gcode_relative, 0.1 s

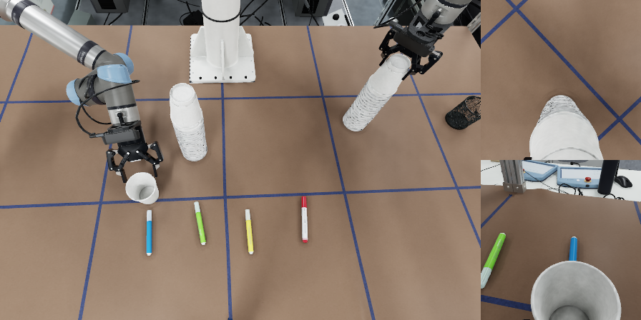R 558 -260 79, 75 11 -66, 16 -99 2, 88. L 327 484 270, 0 0 -100, -72 -70 0, 71. Camera 840 -15 825, -41 7 -91, 6 100 5

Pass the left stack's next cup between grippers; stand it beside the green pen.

T1 G91 G1 X-0.8 Y-0.2 Z2.8
T2 G91 G1 X0.0 Y0.0 Z0.0 A0.0 B0.0 C0.0 S71.6
